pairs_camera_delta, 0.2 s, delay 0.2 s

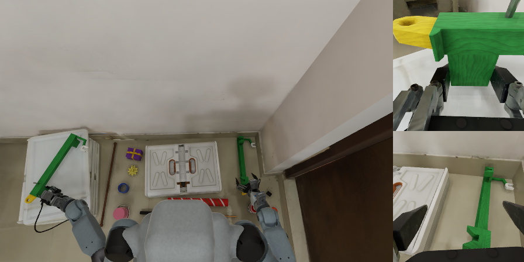R 283 267 1327, -23 -54 81, 96 -24 12, 101. L -861 336 1237, -88 -20 43, 38 -85 37, 46. Camera 1568, 2 -37 -93

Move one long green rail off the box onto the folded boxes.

L: position x=-2 y=+0 z=+2 rotation rx=+0.5 ry=-0.3 rz=-0.3 grip=-45
